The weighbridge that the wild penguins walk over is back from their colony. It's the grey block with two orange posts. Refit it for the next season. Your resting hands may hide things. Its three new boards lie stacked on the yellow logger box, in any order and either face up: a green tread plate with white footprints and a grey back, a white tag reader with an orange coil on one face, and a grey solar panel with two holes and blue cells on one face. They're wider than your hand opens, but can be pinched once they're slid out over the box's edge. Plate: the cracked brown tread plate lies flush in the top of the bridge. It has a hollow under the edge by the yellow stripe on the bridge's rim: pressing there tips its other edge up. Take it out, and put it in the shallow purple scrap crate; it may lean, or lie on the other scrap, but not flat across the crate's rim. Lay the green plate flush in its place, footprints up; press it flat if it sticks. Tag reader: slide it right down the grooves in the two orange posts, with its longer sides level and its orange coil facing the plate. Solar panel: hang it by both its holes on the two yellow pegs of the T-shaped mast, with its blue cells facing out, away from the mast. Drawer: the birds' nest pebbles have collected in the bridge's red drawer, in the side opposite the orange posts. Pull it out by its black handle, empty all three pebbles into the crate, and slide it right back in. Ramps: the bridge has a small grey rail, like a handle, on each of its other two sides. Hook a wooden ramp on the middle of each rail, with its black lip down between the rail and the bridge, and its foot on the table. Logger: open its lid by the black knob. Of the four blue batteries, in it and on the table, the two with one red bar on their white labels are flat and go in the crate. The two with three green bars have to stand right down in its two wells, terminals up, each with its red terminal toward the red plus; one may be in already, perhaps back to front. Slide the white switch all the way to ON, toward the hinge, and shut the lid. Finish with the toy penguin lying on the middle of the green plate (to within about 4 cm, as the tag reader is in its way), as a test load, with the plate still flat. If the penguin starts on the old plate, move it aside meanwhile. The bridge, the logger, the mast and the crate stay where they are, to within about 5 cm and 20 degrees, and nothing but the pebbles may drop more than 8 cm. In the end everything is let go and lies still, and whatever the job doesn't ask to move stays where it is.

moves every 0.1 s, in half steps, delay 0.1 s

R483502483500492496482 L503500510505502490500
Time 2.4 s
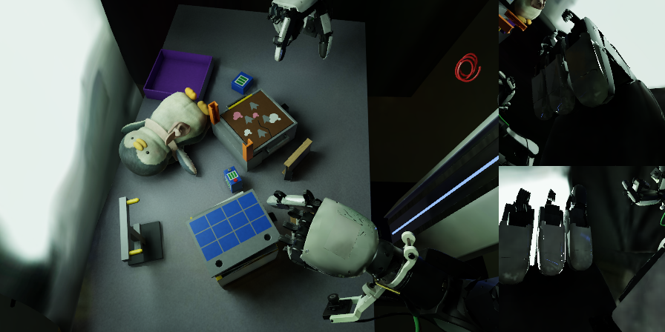C563 R531638393522535409591526532098 L522630288487563576415453525096

R468508468500482494482 L505498520513502481500
R447512459502478496466 L508496526514502475494
R443518453506478494474 L508494528516502471494
R462516466506486496485 L505496518511502479500
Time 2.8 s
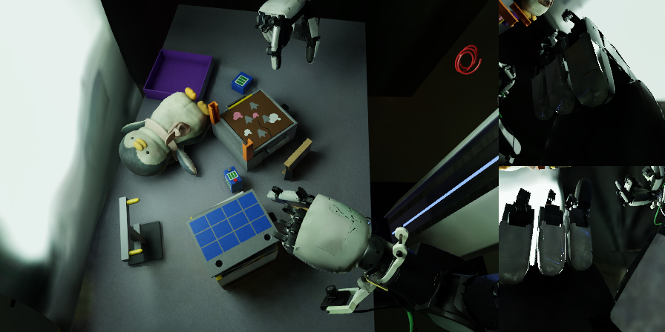C563 R525638387534533412588522542070 L523631292497557582410463522095

R460518466508488498474 L505496516511502481494
R453520457510484493478 L507494524514502473495
R458514465506488498486 L503494518509500481500
R458516463510490499474 L501494514509498481495
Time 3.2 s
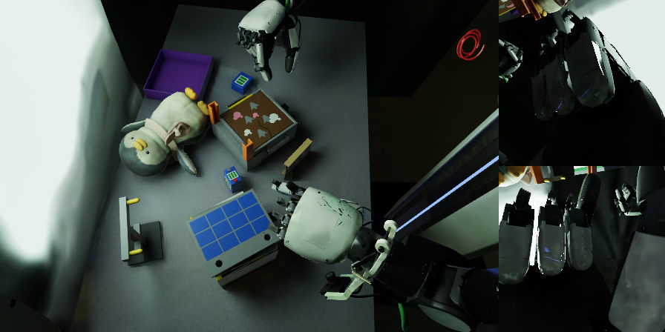C563 R517640381544536417584517551041 L525630297507548587405477521089

R451520455514488495477 L505492524516498473500
R456514463510492497486 L503494518511500481500
R455518461512492499481 L501496514509500481495
R449522455518490497484 L501494520514498473500
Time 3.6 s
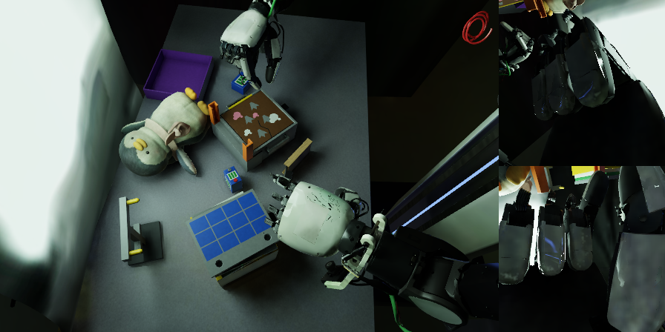C563 R509642375550540423581510558013 L525629301514539591402489519085

R451518459516492501493 L501494516511498479500
R455518457516494503500 L501496518511496477494
R455518455518494499500 L504494526514494469495
R466512468512496501500 L502492530516494467492
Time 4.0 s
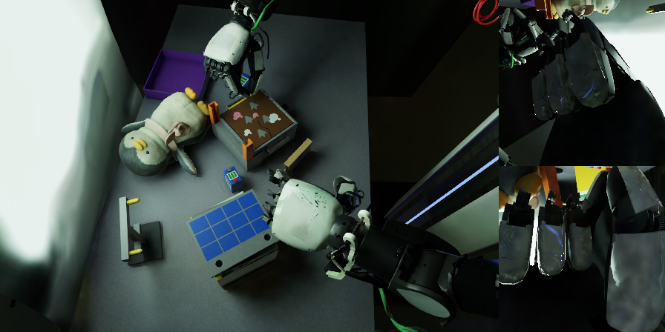C563 R500645369554547430579501561000 L526628306517527595402505517080

R485506479 L502494530516494465494
R499504488 L502498530514494465493
R500504496 L500498532512494465495
L500498532512492463493
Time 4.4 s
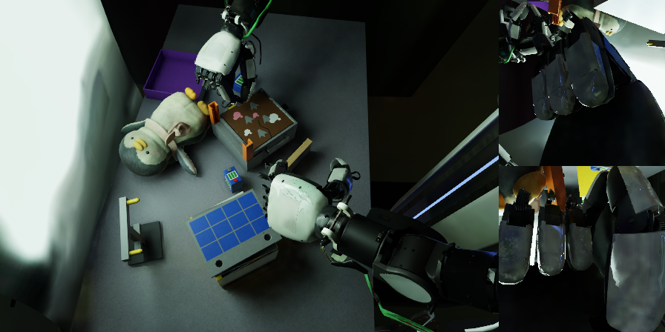C563 R497646365554550433578500563000 L526626312517512598405527514073

L498498532510490463494
L498500532508488463492
L496500532508488463494
L496500534508484461493
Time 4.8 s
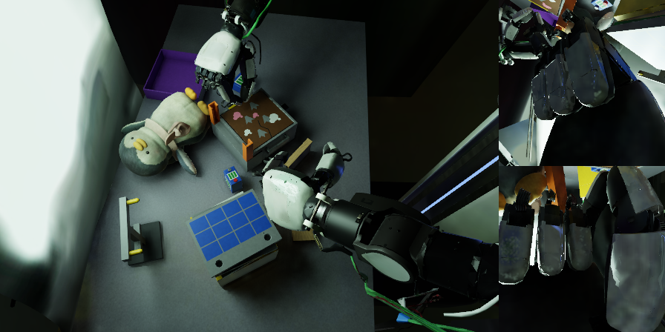C563 R497646365554550433578500563000 L525626318511502599414550509065

L494502534506484464495
L496508532500486468493
L496510530498486468494
L494510530500482466493
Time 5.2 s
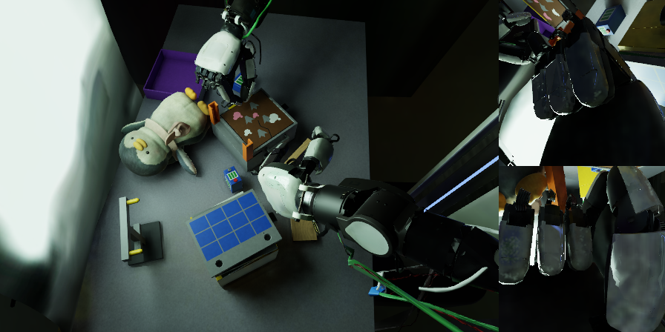C563 R497646365554550433578500563000 L523625324498495600429570502057

L492510531498480466495
L492512531496478468493
L492510531496478470494
L494514528494478470493
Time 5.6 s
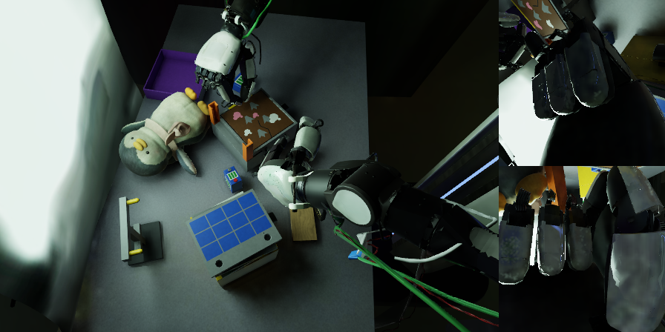C563 R497646365554550433578500563000 L521627329480498598447584491050

L492514529494476470495
L492516529494476472493
L492516529492476472495
L494516526490476473493
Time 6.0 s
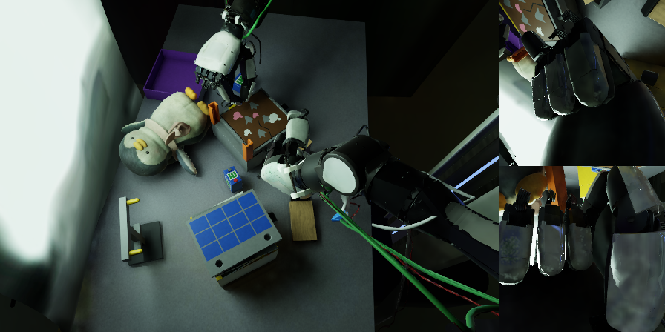C563 R497646365554550433578500563000 L518629334463507593468593480043

L494516526490474473495
L496516526490474475500
L496518526488474475500
L497518524489474477500
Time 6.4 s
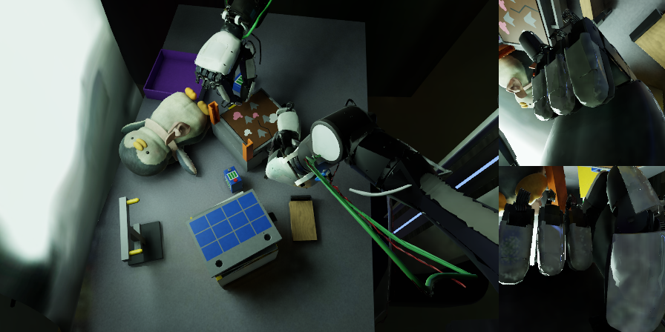C563 R497646365554550433578500563000 L516632338448522582490595469038

L497518524489474477500
L499518522487472477500
L497516522487474479500
L503512518491486487500
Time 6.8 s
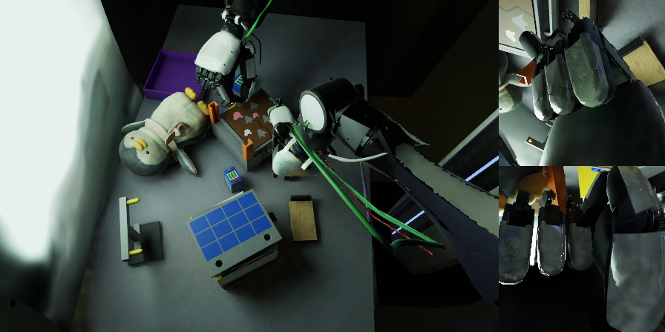C563 R497646365554550433578500563000 L514636341436537567512591461038

L503510516493488490500
L501512512491482489500
L499512512491482487500
L503506512493490490500
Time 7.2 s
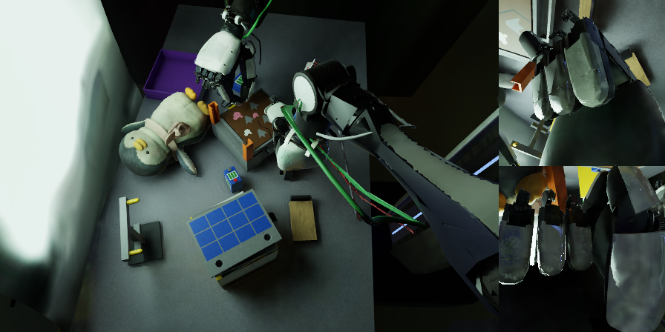C563 R497646365554550433578500563000 L513638343432546557524588458038

L501508510494488492500
L501510510491482491500
L503508510494490492500
L504502508
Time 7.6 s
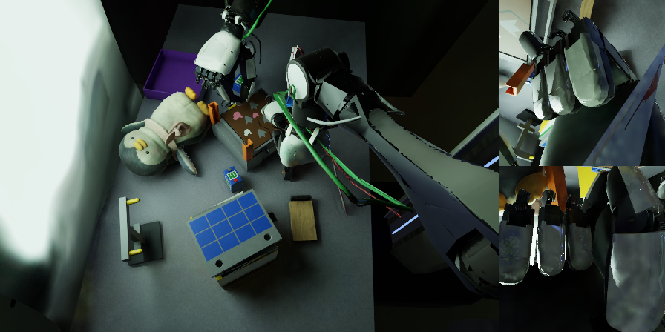C563 R497646365554550433578500563000 L513639345429552547533584456038

hold
hold
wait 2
R504514502
R506526504
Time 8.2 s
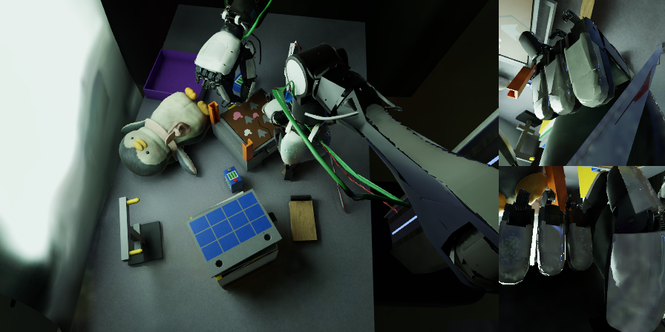C563 R497646365554550433578501563000 L513640345430553547534583456038

R508526502
R508522496
R504518494
R504518496
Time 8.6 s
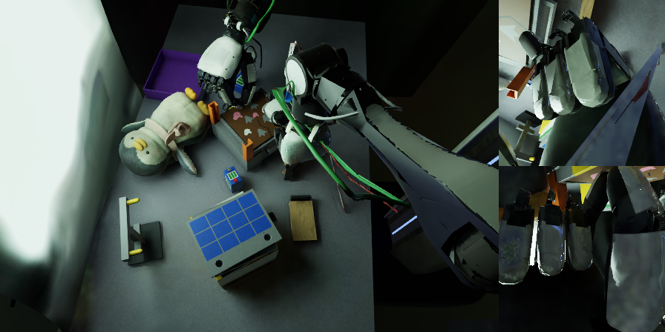C563 R498651367553551432579500562000 L513640345430553547534583456038

R506514496
R506516496
R504518498
R504522500
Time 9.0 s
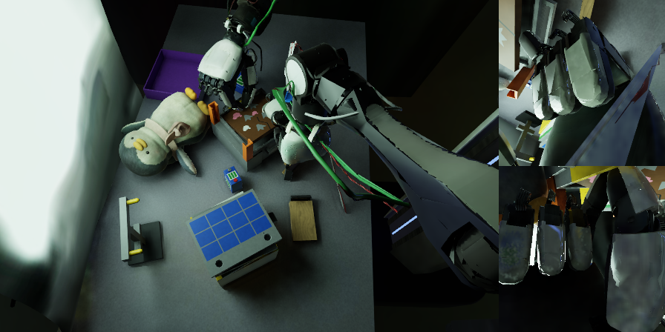C563 R498652366554549431578501562000 L513640345430554547534583456038

R504524500
R504522502
R504522502506498500500
R504522502508498500500
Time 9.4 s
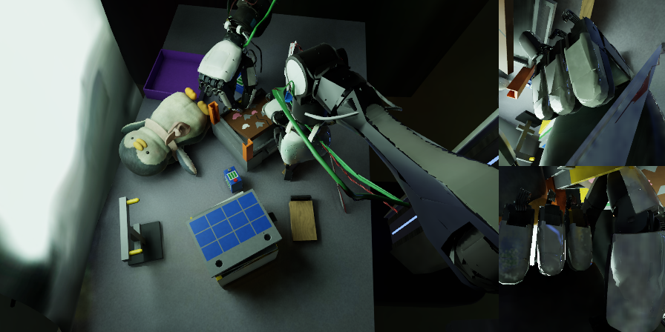C563 R498652365554547430578502562000 L513640345430554547534583456038

R504522502508500500500
R504522504508498500500
R502520504508500500500
R504520502508498502500
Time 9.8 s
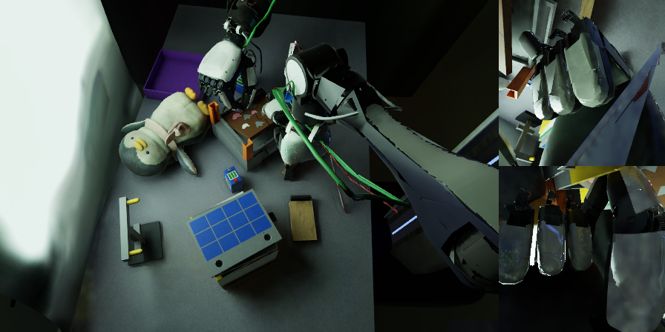C563 R498652365554547430578502562000 L513640346430554547534583456038

R502518504506498502500
R502518504506500502500
R504518504506500500500
R502518504506500500500
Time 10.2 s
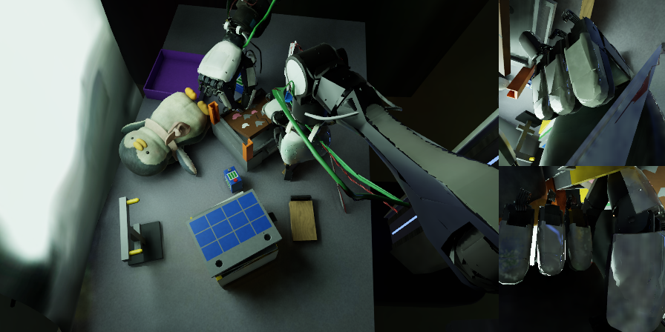C563 R498653365554547430578502562000 L513640346430554547534583456038

R502518506506500500500
R504516504506498500500
R504516504506498500500
R504516504506498500500
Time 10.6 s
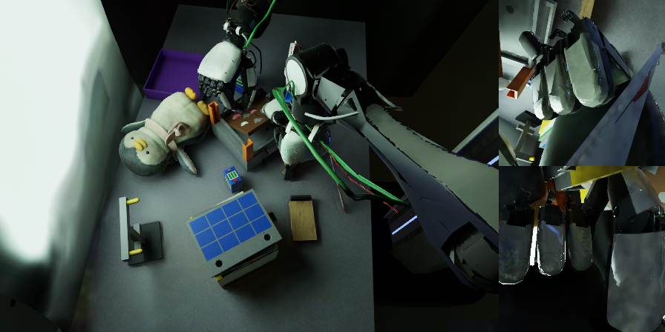C563 R498653365554547430578502562000 L513640346430554547534583456038

R504514504506500502500
R504514504506500502500
R502514506506500500500
R502514506
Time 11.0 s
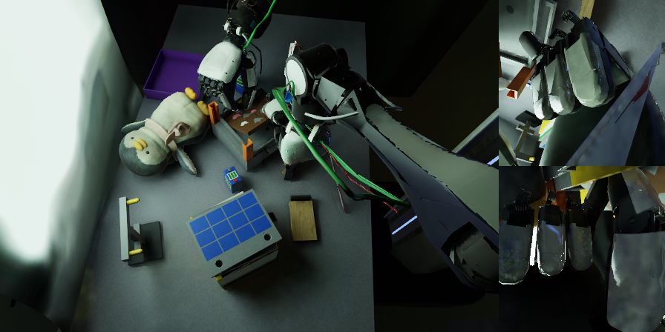C563 R498653365554547430579502562000 L513640346430554547534583456038

R502514506
R504514504
R504514504
R504514506506498502500 L495510510
R504514504 L489518517
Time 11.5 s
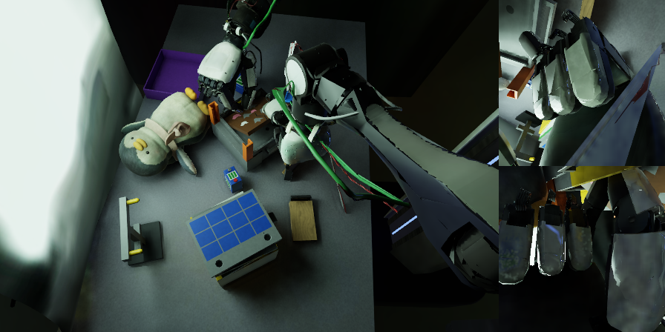C563 R498653365554547430579502562000 L513640346430554547534583456038

R502514506 L489520521502500498500
R502514506 L493512516
R502514506 L493508512500500500494
R502514506 L495508512500500500494
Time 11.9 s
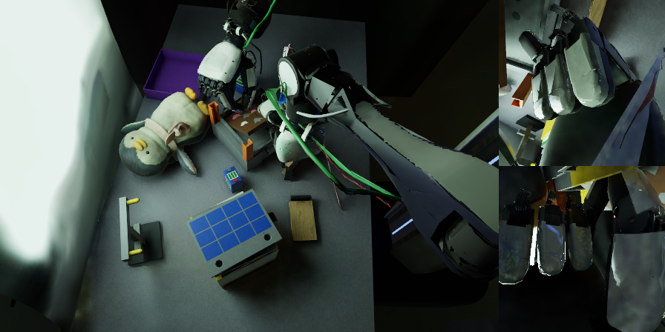C563 R498653365554547430579502562000 L511642348430554547535583457037

R502514506 L493510512
R502514506 L493510512
R502514506 L493510510
R504514506 L497508510
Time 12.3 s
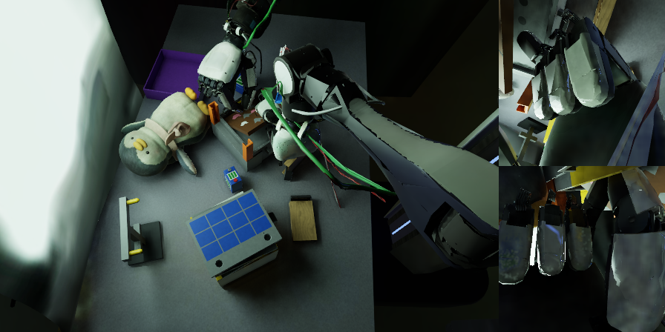C563 R498653365554547430579502562000 L509644350430554546535583457034

R502514506 L497506508
R502514506 L498504506500500500469
R502514506 L498502502500500500469
R502514506 L500502502500500500482
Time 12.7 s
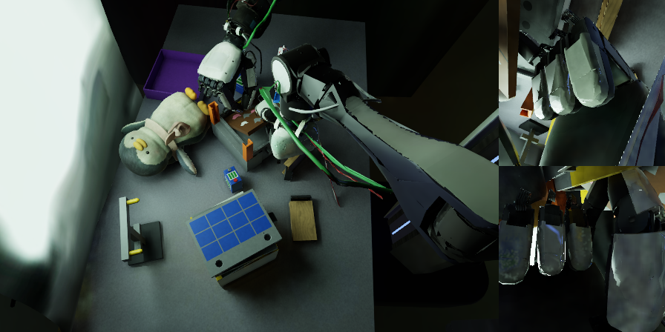C563 R498653365554547430579502562000 L509645351430554546535583457015

R504514506 L500500502500500500495
R504514506 L500500502500500500495
R502514506 L500500502500500502495
R502514506
R502514506
R502514506
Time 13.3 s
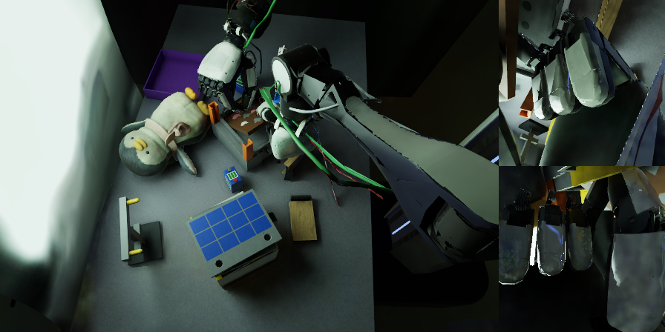C563 R498653365554547430579502562000 L509645351430554546535583457009

R502514506
R504514506
R504514506
R502514506
R502514506
R502514506
R504514506
R504514506
R502514506
R502514506
R497488514
R491462521
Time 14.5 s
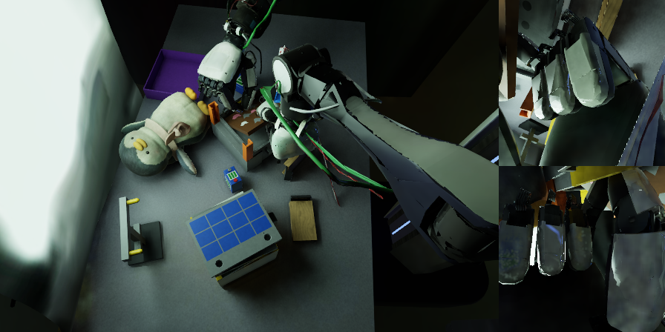C563 R498653365554548431578502562000 L509645351430554546535583457009

R498446534494500502514
R506430540478504503507
R519428543464508506507 L505478490
R533436542458510509507 L515454481
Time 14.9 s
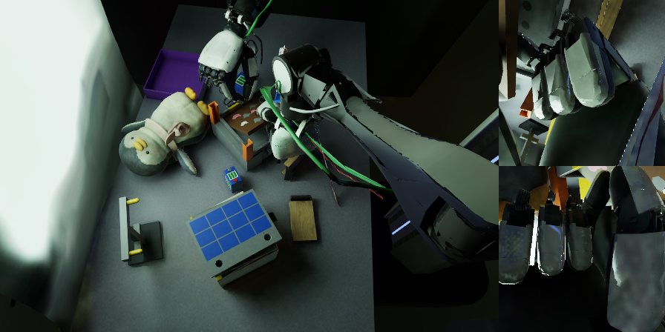C563 R499648370553548430578505562002 L509645351429554546535583457009

R542436529457508513511 L512438467502496496495
R541430521459506521511 L505434458504490494495
R535422508462504526514 L489436451511482489495
R530420500466506528512 L479438445517476487495
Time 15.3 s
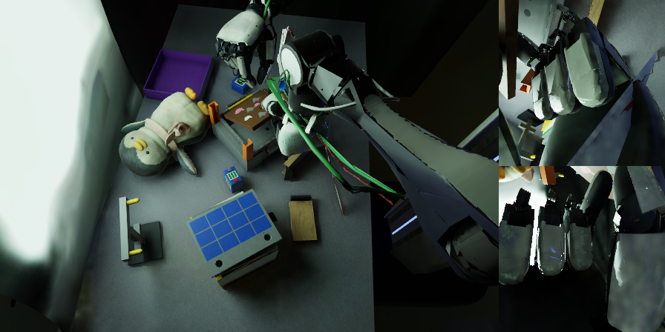C563 R507642376545539420578527557008 L511633347429553546538584461009

R523420489468508530514 L469446454525480488495
R521420483470510530512 L466452464530486492495
R513420479472516530514 L462456474534490496495
R508420475472518530511 L465456480536494500495
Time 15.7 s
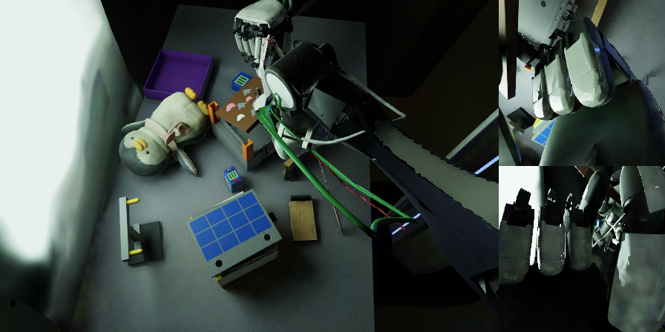C563 R512632373533536413572551548018 L506623342428549550546587481009

R502422474476522530513 L467462482530494502495
R498426472478524529511 L471468484524494503495
R494430470480526525510 L483484487512496499495
R490438473483526521508 L493496490
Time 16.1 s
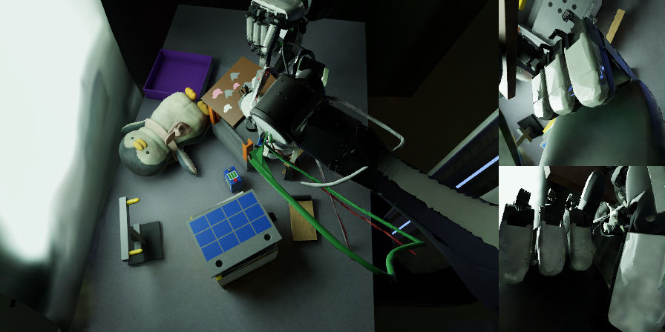C563 R512623368512534407565569533027 L501616340427537557544590499009

R493448480487518513507 L502500494
R489452485489516511506 L504500496
R483456489491520513505 L504500496
R483458489491518511500 L502500496
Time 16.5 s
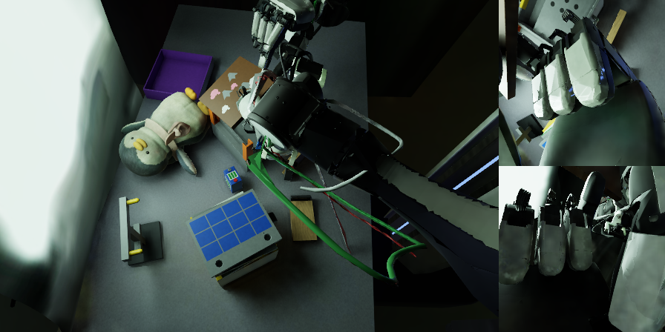C563 R511619364497534406561575525030 L500616340427537557545589500009

R487462491491516509500
R488466495488510507500
R490466495488510505500
R486466493492514506500
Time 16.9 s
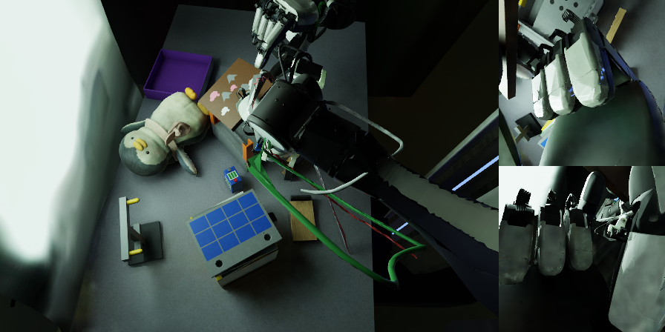C563 R510617362487534407559578520030 L500616339426537556545589500009

R487466491492514506500
R489468491490512507500
R492472497490508503500
R492474500490504501500
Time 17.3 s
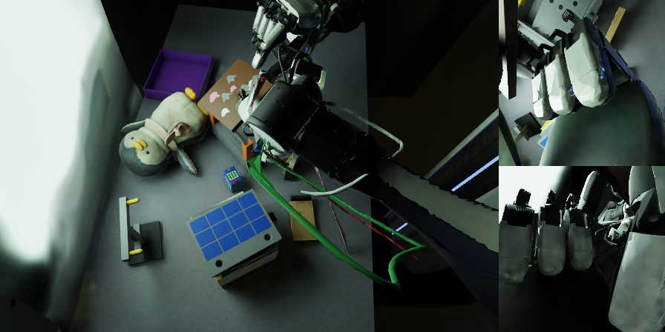C563 R509615360480535408558580517030 L500616338426538556545589500009

R492476504490504503500
R492478506492504502500
R492478506492504502500
R492478506492502502500
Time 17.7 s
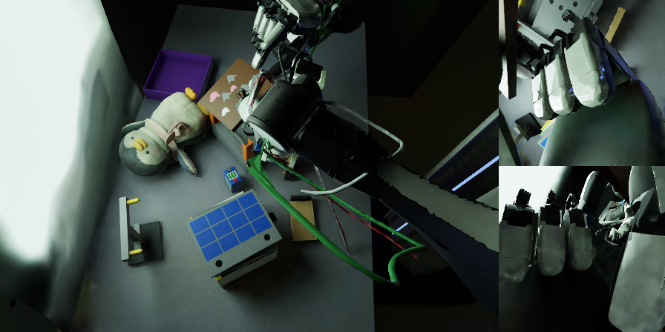C563 R509614360479534408558580516030 L500616339426538556545589500009

R494482506494502502500
R496488504
R496494504
R498496502
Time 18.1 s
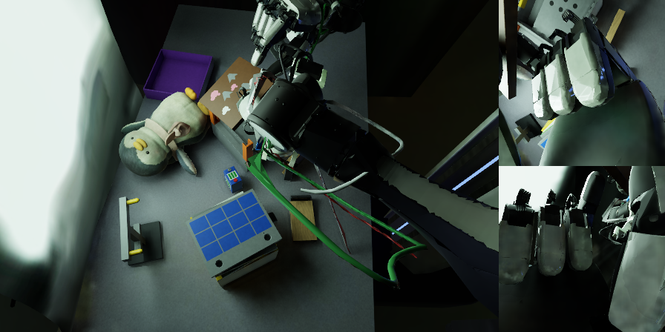C563 R508613359479531407558580514030 L500616339427537557545589500009

hold
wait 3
R488504495498498500500
R479508489498496500500
R475510488
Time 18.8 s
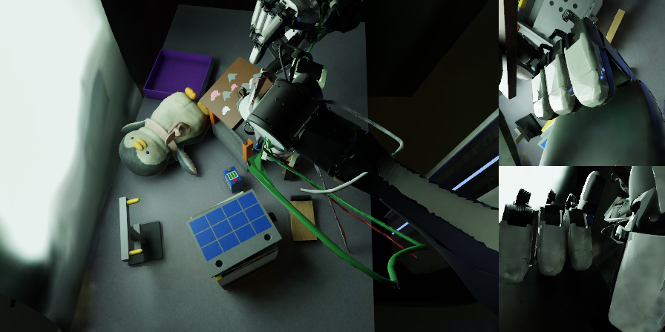C563 R507612360479530407557581513030 L500616339427537557545589500009

R487510485
R493508484500496498494
R493508486500498498494
R491508487
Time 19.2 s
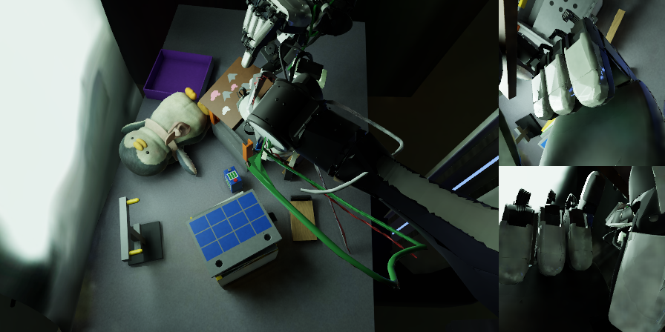C563 R504613358480530407557581513030 L500616339427537557545589500009

R491508485
R491510487
R493508490
R496508492
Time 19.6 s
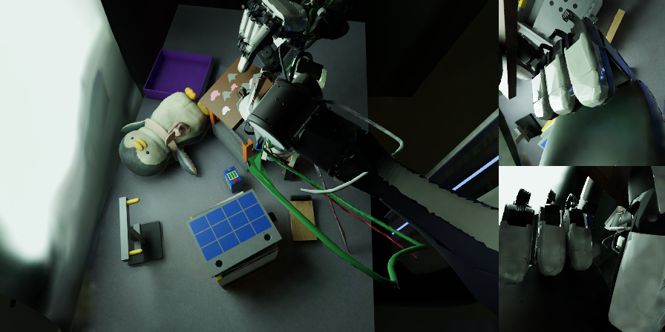C563 R502614356480530407557581513030 L500616339427537557545589500009

R498504494500498500473
R498504496500498500473
R500504496502500500485
R500502498500500500495
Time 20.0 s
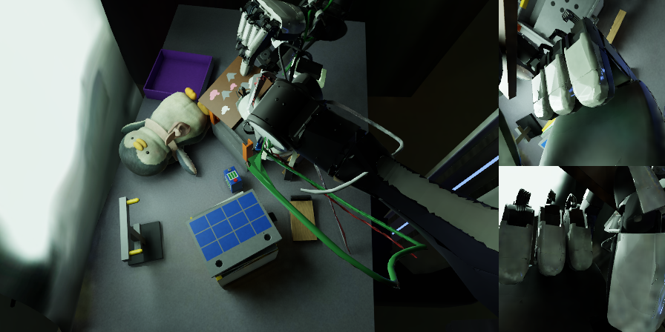C563 R501615356480530407558581514009 L500616339426537557545589500009

R500502496500500500495
R502502496500500500495
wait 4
L500500500500500502526
L500500500500500502526
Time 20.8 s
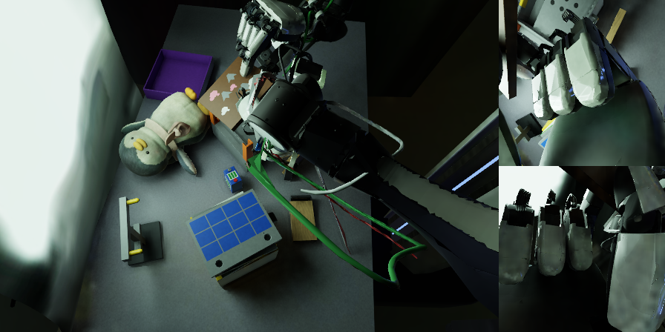C563 R501615355480530407557581514009 L500616339426537556545589500009

L500500500502500500518
L498500500502500500511
L498500500500500500508
L498502498500498500506
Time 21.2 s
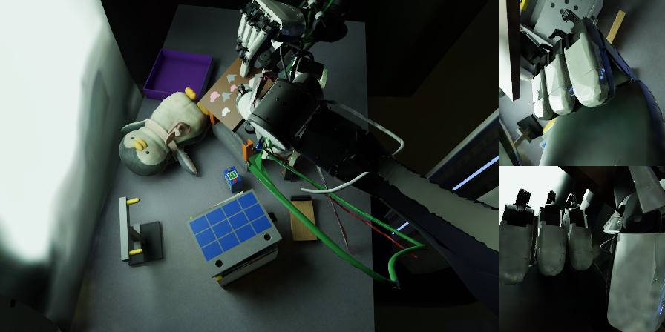C563 R501615355480530407558581514009 L500615340427536557545590500023

L500500498500500500505
L500500498500500500505
L500500498500500500505
L513494485500500500505
L524488470
R481504517496510500495 L530484460
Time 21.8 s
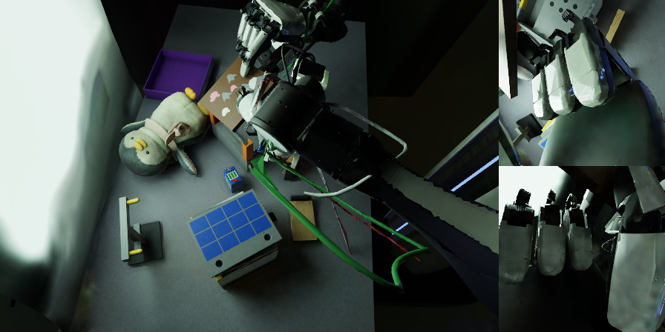C563 R501615355480530407558581514009 L502615338427536557545590500024

R462508532492520498495 L529484456
R449516543494526498495 L520498473500494494505
R447522545496528498495 L509510489501488488505
R454520537498524500495 L504512502501490488505
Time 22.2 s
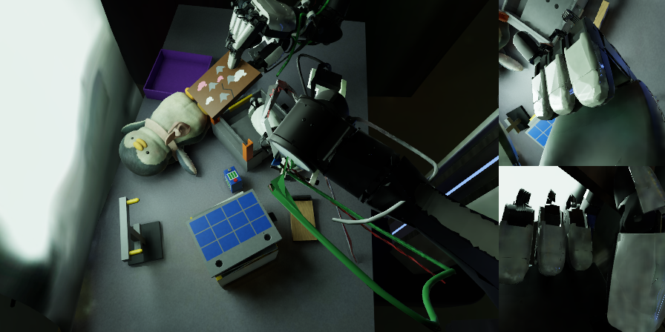C563 R494616362468526409559581503009 L506614331426539555547588502025

R456522537500524500495 L508516507501488484505
R452526541502528500495 L509522509501484480505
R456524539502526498495 L509522511501488482505
R458526539504524498495 L509522509501488482506
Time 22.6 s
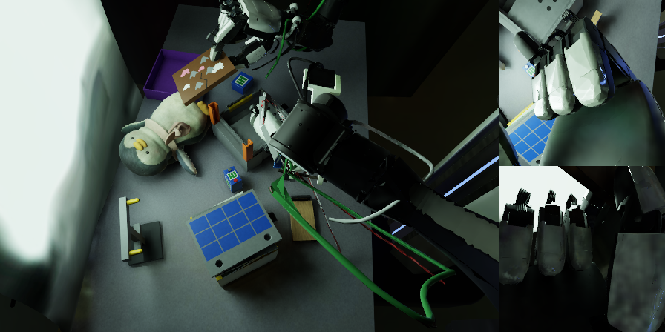C563 R485620370451527417558581492009 L507617332425547547557582507025

R457528543506526498495 L509522509501484480506
R458526539506524496495 L509520509501486482505
R460528539506522496495 L509522511501486482506
R458530541510524493495 L509524509501484478505
